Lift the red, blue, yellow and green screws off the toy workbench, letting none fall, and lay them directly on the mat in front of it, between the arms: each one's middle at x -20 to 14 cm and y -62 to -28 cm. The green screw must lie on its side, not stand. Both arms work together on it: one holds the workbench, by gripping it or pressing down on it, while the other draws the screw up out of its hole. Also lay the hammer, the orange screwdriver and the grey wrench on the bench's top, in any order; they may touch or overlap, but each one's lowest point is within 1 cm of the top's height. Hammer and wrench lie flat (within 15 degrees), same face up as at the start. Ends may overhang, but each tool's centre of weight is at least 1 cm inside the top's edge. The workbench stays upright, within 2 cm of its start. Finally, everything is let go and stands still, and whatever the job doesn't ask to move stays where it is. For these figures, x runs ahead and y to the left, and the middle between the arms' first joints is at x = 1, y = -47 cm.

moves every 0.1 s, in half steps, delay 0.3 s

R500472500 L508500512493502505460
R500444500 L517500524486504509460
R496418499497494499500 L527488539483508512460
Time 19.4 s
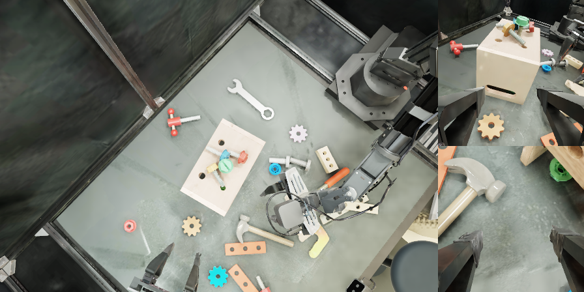C580 R532682246433573484463487592054 L483664224537528589407520532054

R492400494492486496500 L530484549480510516480
R485402501490484495494 L528482554479510518500
R481408507490484495494 L528480554480508520500
R478418510490486495500 L527480552481508519500
R475422513490486495500 L527476552481508519500
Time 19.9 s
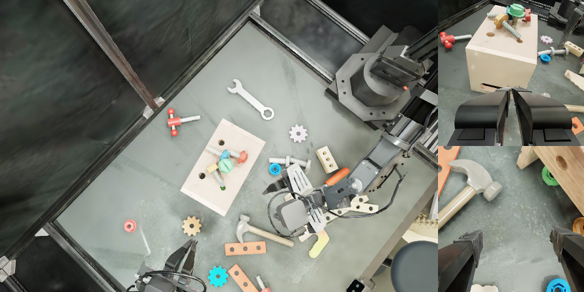C580 R532672248437576482456485588053 L488664229539542582408516535000

R473430518490486495500 L528476549482510521500
R469434521488486496500 L528476549484510521500
R468440522489486498500 L529478547484510521500
R466442523489486498500 L531478546484510521500
R464446525490488497500 L534490547489508517500
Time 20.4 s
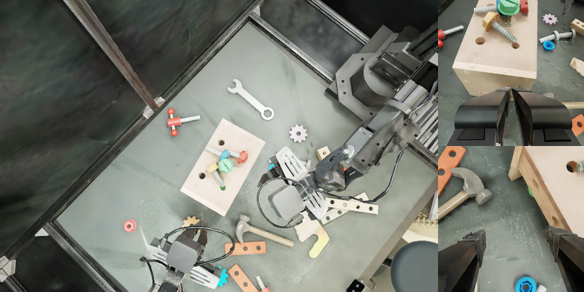C580 R528660253445579473443488582049 L493663239535562570408508539000

R464448530490488495500 L535498549493504509500
R463450532490486495500 L527504535
R460454536490486495500 L516504520
R458458536490486495500 L510502511
R459466534490486497500 L509500507
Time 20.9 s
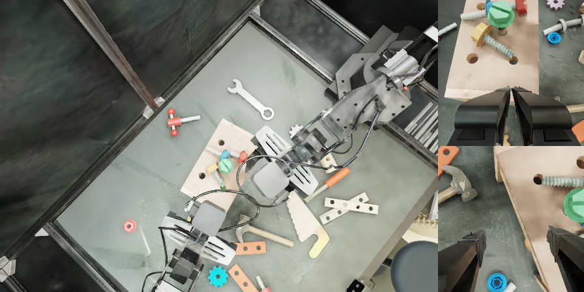C580 R521654262453581465433493574049 L498665247529574560410501543000

R469476521493490498500 L508498504
R474488516493492498500 L505502502
R478494510493492498500 L504502501
R478498510495492498500 L504500501
R478496510495494498500 L504498501
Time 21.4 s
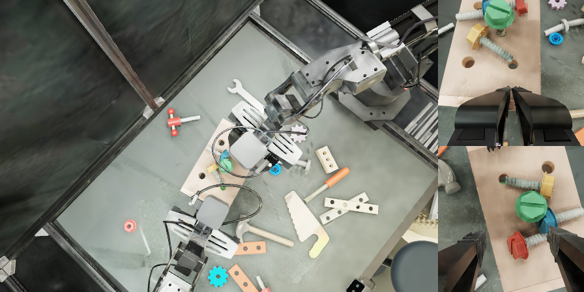C580 R513649272461582458425497566049 L500667249529574560410500543000

R481494507496496499500 L504498501
R482494504496496499500 L504498501
R487490498 L504502501
R490488495 L504504501
R492486494 L504504501
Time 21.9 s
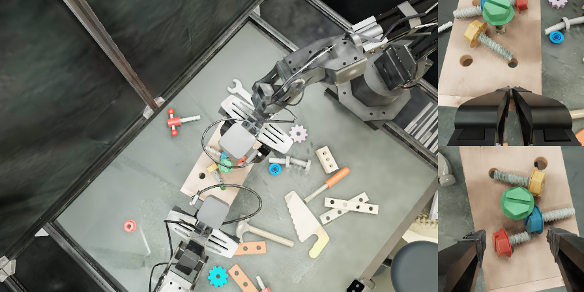C580 R510651275465582456422500562049 L500669249529574560410500543000

R493486492 L504504499
R493486492 L504502499
R494488494 L503504497
R496494495 L504502499
R499498496 L503502497
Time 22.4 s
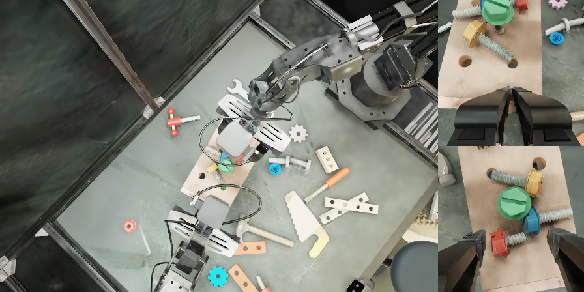C580 R510651275466582455421501561049 L500669250530573561410501543000

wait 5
L503502497
L503502497
L503502497
L503508497
L501514497
L503512497
L501512497
L501510496
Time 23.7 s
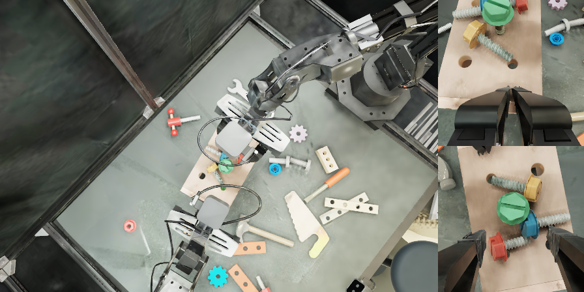C580 R509650275465582454421501561049 L500669250530573562410501543000

L501510496
L501510496
L501510496
L501510496
L501510496
L501510496
L501510496
L501512496
L501510496
L501510496
L501510496
L501510496
R495520493 L501510496
R492542484 L501512496
R489554476 L501512496
R494558470 L501510496
R498550475 L501510496
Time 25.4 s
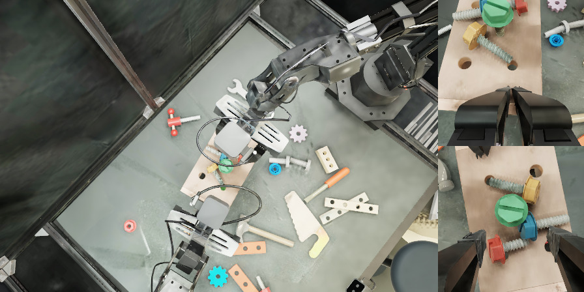C580 R508651274464581454421500562049 L500669250530572562410501543000

R500538481 L501510496
R505526490 L501510496
R509516495 L501512496
R509508497 L501510496
R509508497 L501510496
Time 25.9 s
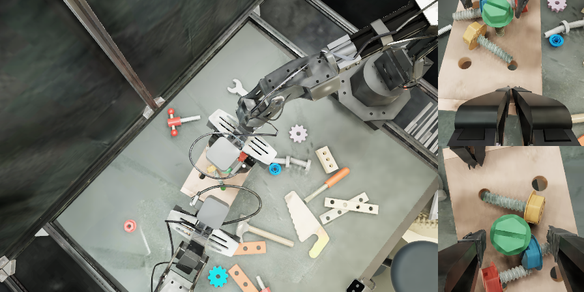C580 R504660270464581454422500562049 L500669250530572562410501543000

R511508496 L501512496
R511508496 L499512496
R509508497 L501510496
R506506500 L501510496
R503504501 L501510496
L501510496
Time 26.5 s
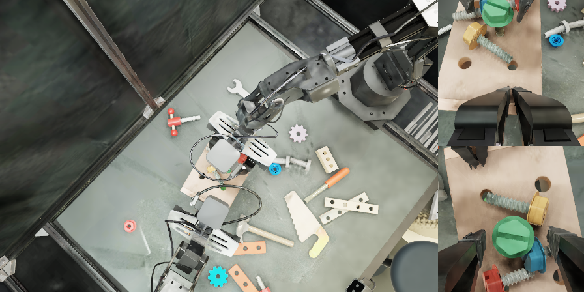C580 R505661269464581454421500561049 L500669250531572562410501543000

R501502502500498500460 L501510496
R500500500500498500460 L501510496
R501498502500500500466 L501510496
R500500500500500500467 L501512496
R500500500500500500467 L501510496
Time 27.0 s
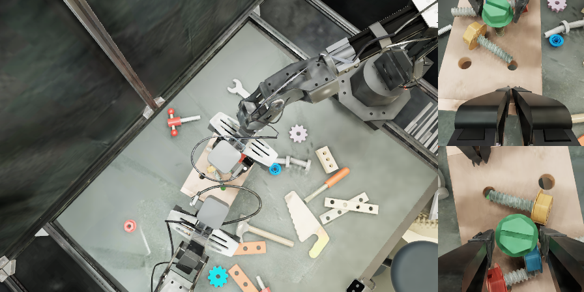C580 R505661269465581454421500561034 L500669250531572562410501543000

R499500503500500500467 L500512494
R500492500 L501510496
R500484500 L501510496
R498468501 L501510496
R500450500 L500512494
R497424499 L498510494
R496400499 L501510496
R492420496498500507490 L501510496
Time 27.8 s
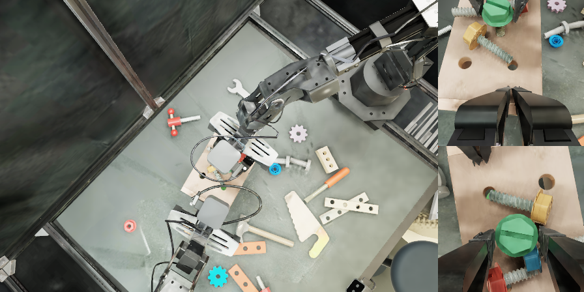C580 R506661269466582454421501561034 L500669250531572562410501543000

R492446496496500508490 L501508496
R492468496498500507490 L500508494
R492472496498500507490 L501510496
R492472496498500507490 L501510496
R492472496496500508490 L501508496
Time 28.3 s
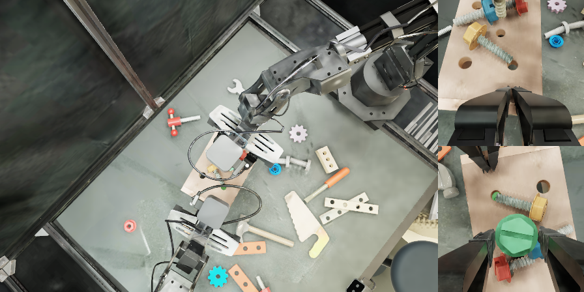C580 R506651270467583454420502561034 L500669250531572563410501543000

R495478498 L500508494
R497488499 L501510496
R497494499 L501510496
L501508496
L500510494
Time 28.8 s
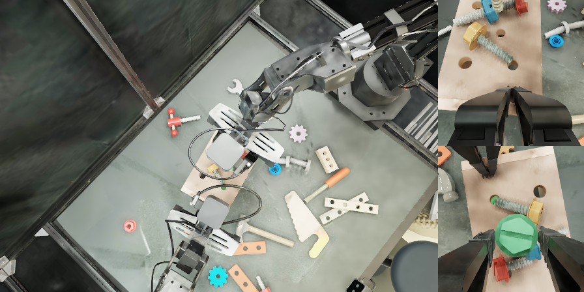C580 R506648270465582454420500561034 L500669250531572563410501543000

L500510494
L501510496
L501510496
L501510496
L500498494
L500486494
R511492494509496497490 L498468488
R519482489518490496490 L495448485
R538492476527482492490 L493426479
R551510469535478490490 L491408476508502497500
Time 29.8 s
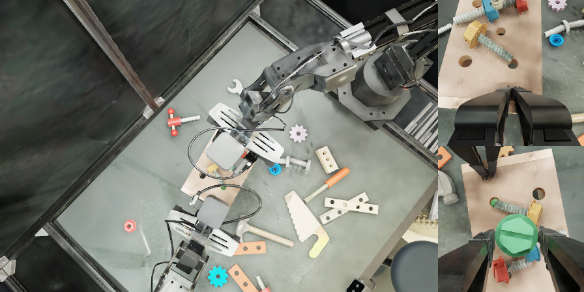C580 R505647269465581454420500561033 L500669249530573561410501543000

R556532467540476488490 L487404471508502497500
R553546470543476489490 L487408464508502497500
R548554474541476490490 L484412461507502495500
R545560478541478490490 L483416457507502495500
R539566480543478489490 L480416456508502497500
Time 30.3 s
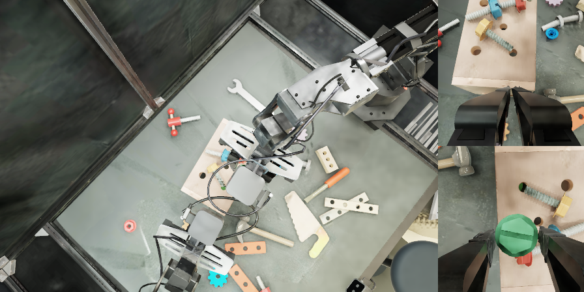C580 R515646263475591468412492547033 L496659242528576559410500543000

R538566480543478489490 L479416454508502497500
R523548492529486492490 L488436472506502498500
R519548493527488492490 L486438471506500498500
R517554494531484493490 L483432464506502498500
R516550497527486492490 L487436469508502497500
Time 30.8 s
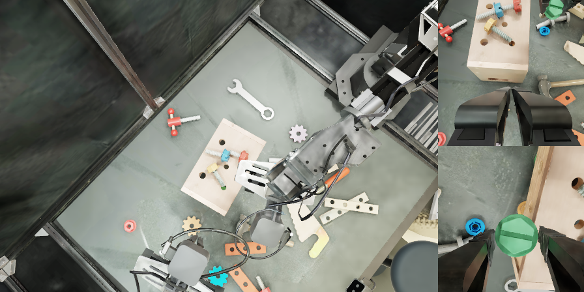C580 R524656257485599492405488527033 L491646231529575559410501543000

R517548494525484493490 L487434469505500496500
R510552499528486494490 L482428462505500496500
R511556500530486494490 L481424460505500496500
R513562500533482492490 L489444476505500496500
R511568500537478491490 L497464492
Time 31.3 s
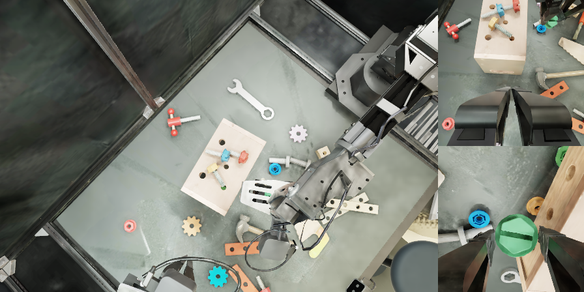C580 R528665255489599508402488515033 L487636223529575559410500544000

R508572504539476490490 L501476502
R505572507540478492490 L501480504
R503570508540478492490 L501480504
R499564509535480492490 L501480504
R501546508526486495490 L501486504
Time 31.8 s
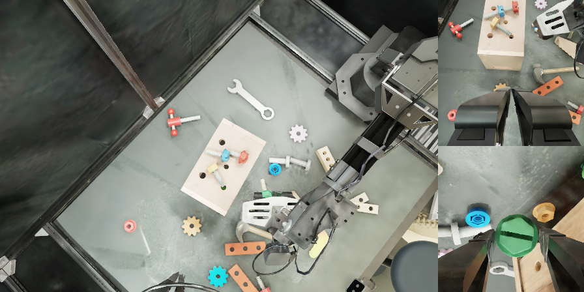C580 R530679253492594532400493496033 L485630218529575559410501544000

R499538509518492498490 L501490502
R498534507514494497490 L501496502
R500534506512496498490
R501530508510496499490
R503526508508496499490
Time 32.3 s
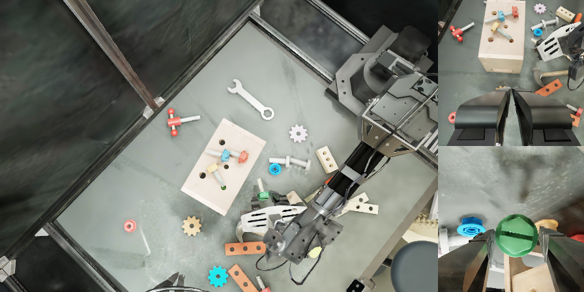C580 R530688253491589545401497486033 L485628219530574560410501544000

R502524506508496499490
R501524508508496497490
R501524508508498497490
R501520508508498499490
R501514508506498500490
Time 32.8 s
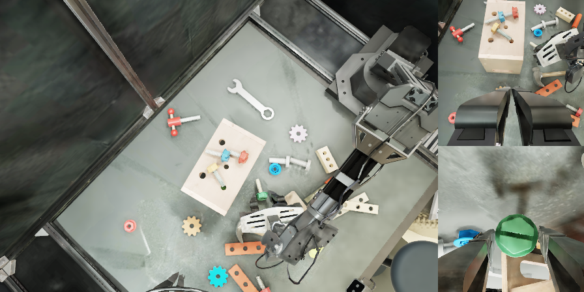C580 R530693253491587548401499483033 L485628219530574561410501544000

R500510506
R502508506
R503506508
R501506508
R503506508
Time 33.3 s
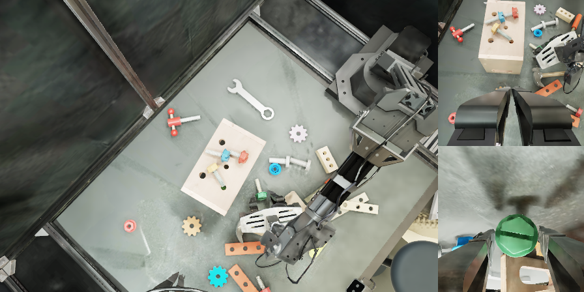C580 R529695253491587549402499483033 L485628219530573561410501544000

R502504506504500499516
R502504506504500499516
R501502504502500499513
hold
hold
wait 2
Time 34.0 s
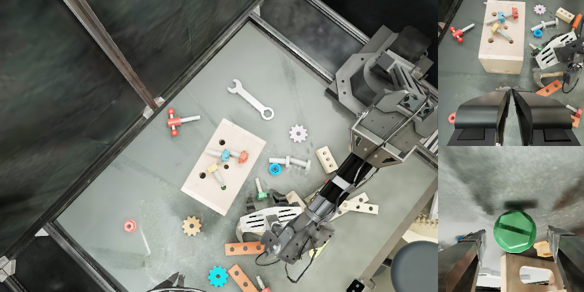C580 R529696254491586551402500482048 L485628219530573561410501544000

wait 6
R500474500
R500446500
R495418498493494498500
R488396491483488500500
R481384490476484498486
R480382497475484496486
R472380504475484494492
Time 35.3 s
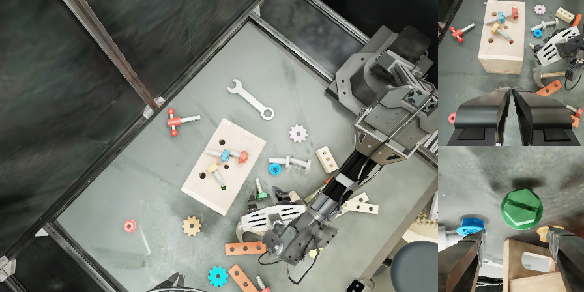C580 R530687255491586550402503478048 L485628219530573561410501544000

R460372506473482495500
R442380510471482496500
R430390512471482496500
R419424516473486497500
R418454519476488498500
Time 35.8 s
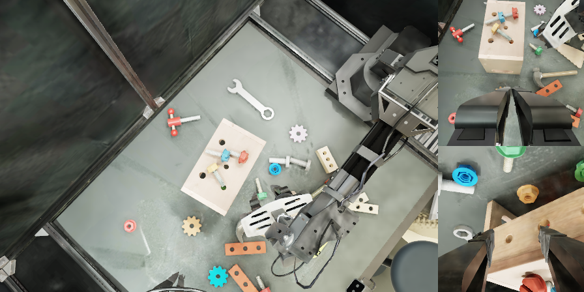C580 R525665255491594534408505461035 L485628219530573561410501544000

R427474515480492498500
R440496511485492499500
R451510507487494498500
R459512504489496500500
R465508502492496501500
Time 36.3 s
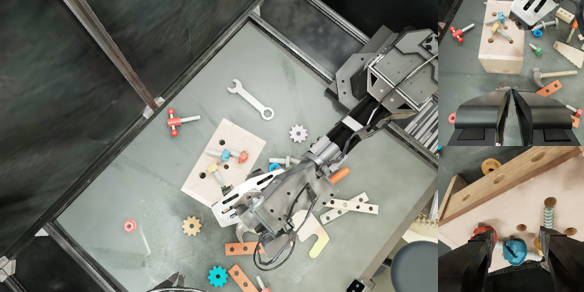C580 R510656260492598520413503450035 L485628219530573561410501544000

R469506503492498501500
R473504501492498501500
R473504503492498501500
R473502503492498501500
R473502503492498503500
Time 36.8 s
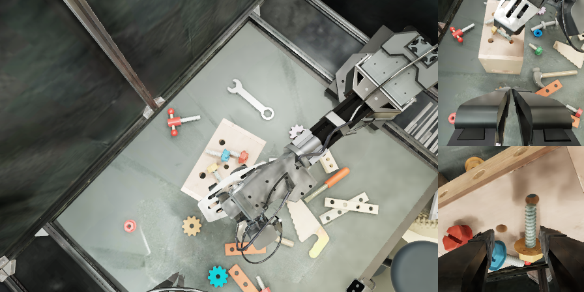C580 R506659260493599515416502446035 L485628219530573561410501544000

R476502504
R482496502
R487498500
R487494498
R487494498
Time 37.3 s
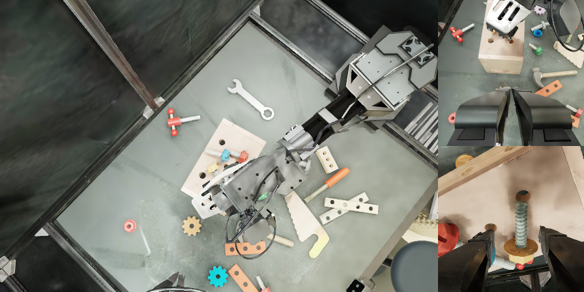C580 R503660261493599513417501444035 L485628219530573561410501544000

R489494500
R492496501
R494496502
R496498501
hold
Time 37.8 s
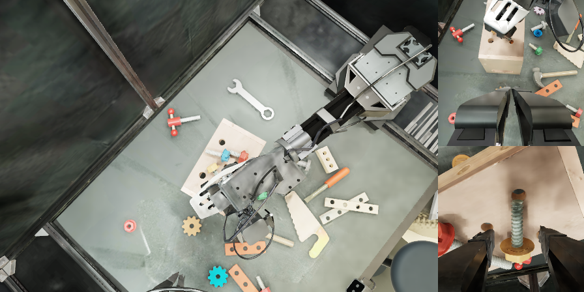C580 R502660261492599512417500445035 L485628219530573561410501544000

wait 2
R496520506500504500500
R493540511500508500500
R495552515501508497500
R500554513503504497500
R503536508
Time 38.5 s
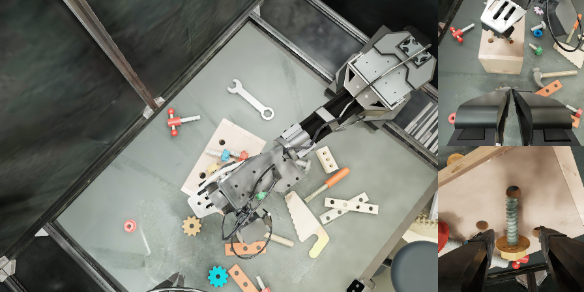C580 R500661261491599511416498445035 L485628219530573561410501544000

R506522504
R508514504
R508510504
R508508504
R508508504
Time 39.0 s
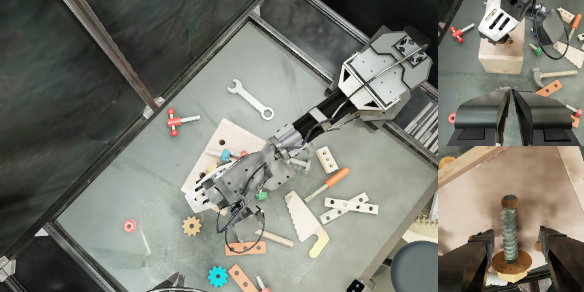C580 R499667262491599511415498447035 L485628219530573561410501544000

R505506502501502497465
R504504501501502497465
R500506500500500500479
R500506500500500500491
R499506498500500500491
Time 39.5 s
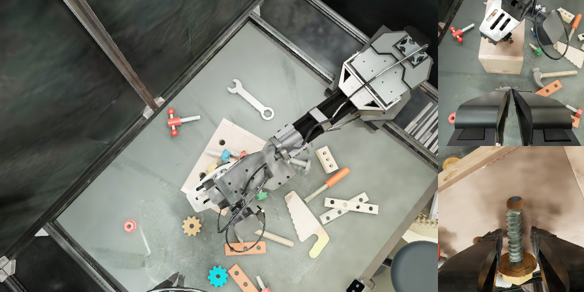C580 R500668263493599512415500448009 L485628219530573561410501544000

R500506500500500500491
R498490501
R500474500
R498444501
R497412497
R497434497
R497464499
R497484499
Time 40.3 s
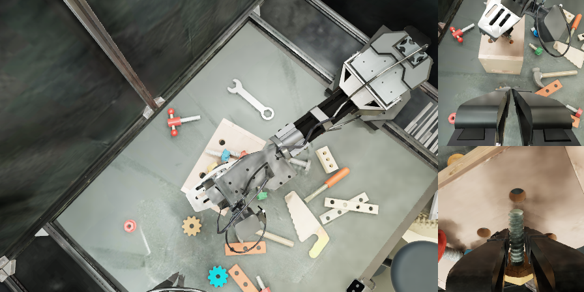C580 R500661263493599512414501449009 L485628219530573561410501544000

R497488497
R499488496
R497488497
R497490497
R499492498
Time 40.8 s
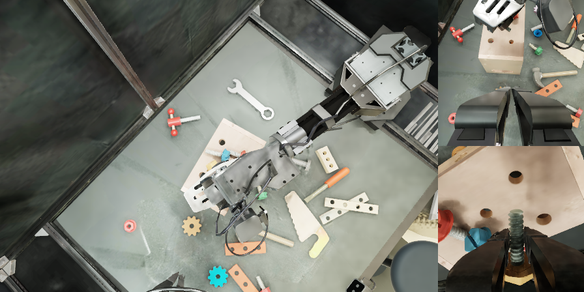C580 R500658263493599512414500449009 L485628219530573561410501544000

hold
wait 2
R524494485
R547492471
R567500457
R576506450
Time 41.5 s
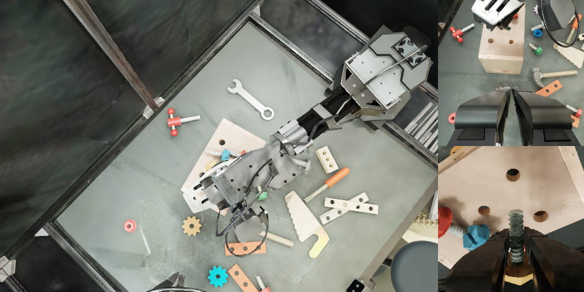C580 R500657263493599512414500448009 L485628219530573561410501544000

R564510460
R560520466
R560528470
R560530470
R561538468
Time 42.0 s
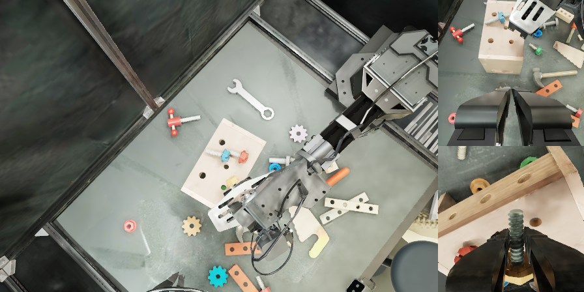C580 R513660253493599512415500448009 L485628219530573561410501544000

R561544468
R561550468
R559554468
R554556472
R553562475
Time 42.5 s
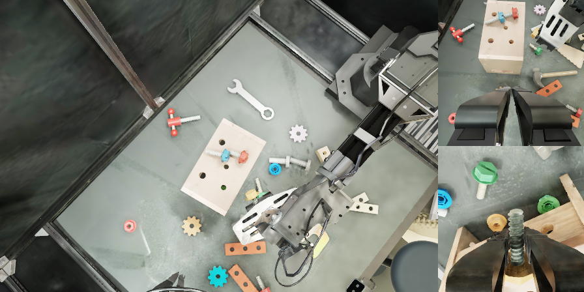C580 R525669246493599512414500448009 L485628219530573561410501544000

R549568476
R546578479
R540582486
R530564494
R522556496
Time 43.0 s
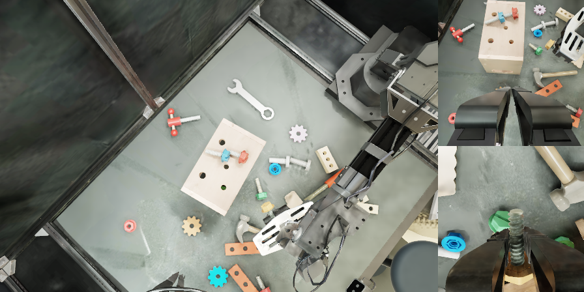C580 R535681239492599510415498448009 L485628219530573561410501544000

R516554503
R516552503
R514546504
R515542505
R512536504
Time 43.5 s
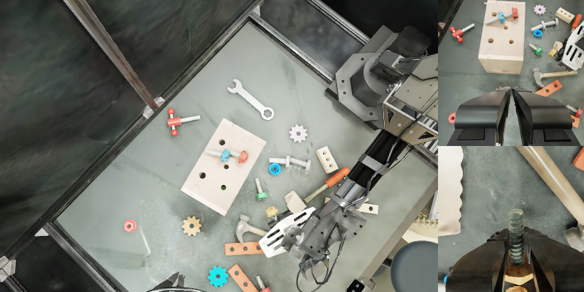C580 R538691237492599510415498448009 L485628219530573561410501544000

R511532507
R513530506
R513530506
R513530506
R511524507
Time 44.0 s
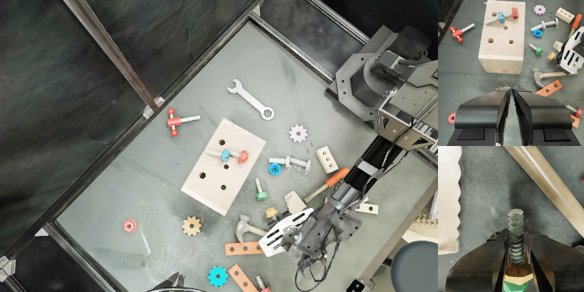C580 R538696236492599510415498448009 L485628219530573561410501544000

R512520509
R512516509
R512516509
R510514509
R510514509
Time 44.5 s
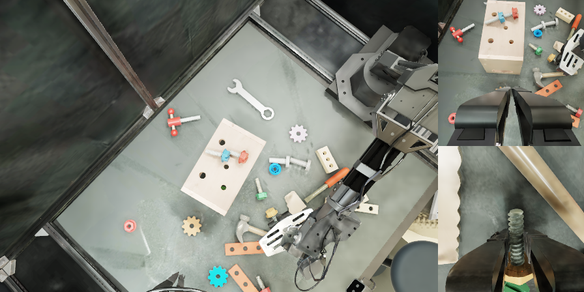C580 R539698236492599510415498448009 L485628219530573561410501544000

R508510506502500499517
R503506503502500499517
R501504502502500499513
hold
hold
hold
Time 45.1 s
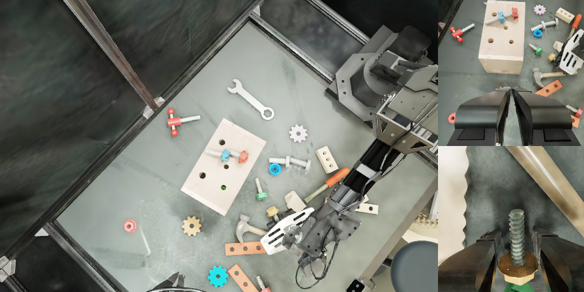C580 R540700236492599511415499448024 L485628219530573561410501544000

hold
hold
hold
hold
hold
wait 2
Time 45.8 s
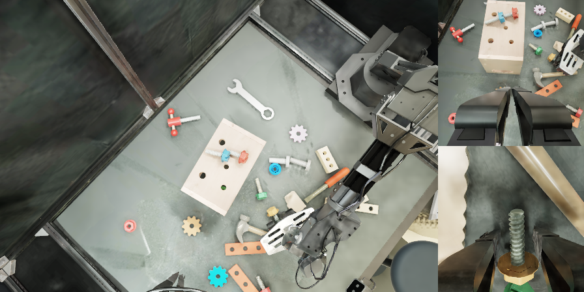C580 R540700237493599511415500448025 L485628219530573561410501544000

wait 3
R500472500
R499444503
R492406503495492498500
R480368498486484496500
R462354512482480498509
R447360530484482497509
R433370545483484495505
R428378553485482495500
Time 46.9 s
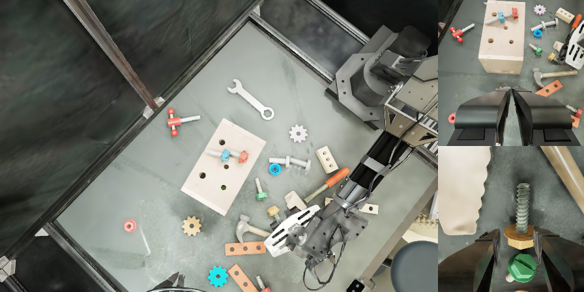C580 R541688238497599512419505441027 L485628219530573561410501544000

R422388562486482496500
R421396564486482496500
R426412560485486499500
R433424556487488498500
R445436547489490500500
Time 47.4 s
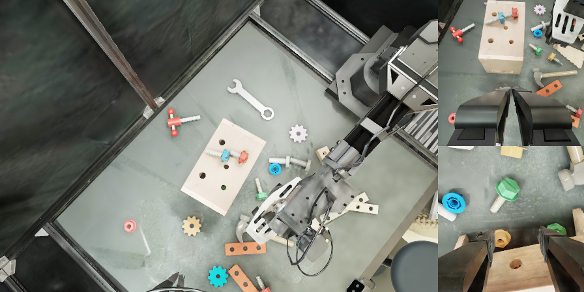C580 R526666251503600505432506427033 L485628219530573561410501544000

R445444547489490500500
R442454551489488500500
R445464547491490499500
R440476553493490498500
R442484551493488498500
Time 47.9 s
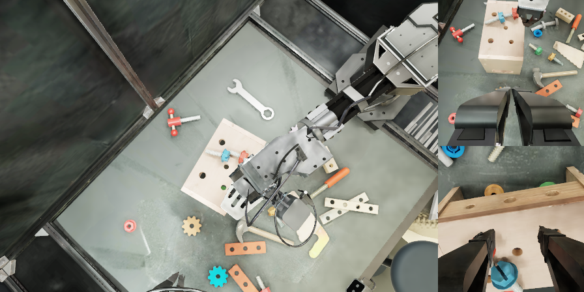C580 R514655262506600499440503420033 L485628219530573561410501544000

R445488549493490498500
R463486534494496500500
R473498525494496500500
R478508516494492500500
R478512516496494499500
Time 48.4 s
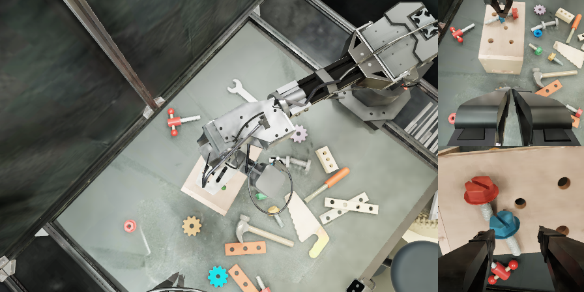C580 R503654273510599496446502416033 L485628219530573561410501544000

R477508519496496501500
R479502518
R481500513495498504500
R483500512494498502500
R486502514
